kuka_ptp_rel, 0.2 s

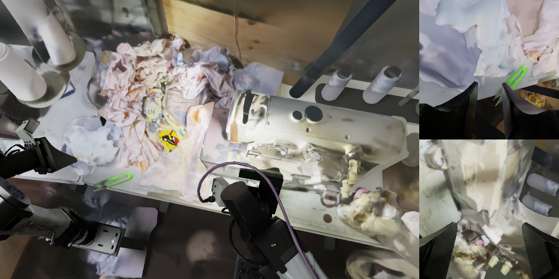R joints 49 47 38 -44 35 -53, 216 -210 163, 75 -1 -66, 66 1 75, 86. L joints 62 87 46 -57 55 53, 194 381 79, 69 -45 -57, -3 -80 60, 31. Camera 7 -95 867, 39 9 -91, 21 -98 0

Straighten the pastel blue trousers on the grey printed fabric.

R: GRIP(86.9)
L: PTP_REL {A1 -0.09, A2 0.08, A3 0.07, A4 -0.14, A5 -0.14, A6 0.24}
L: GRIP(31.6)
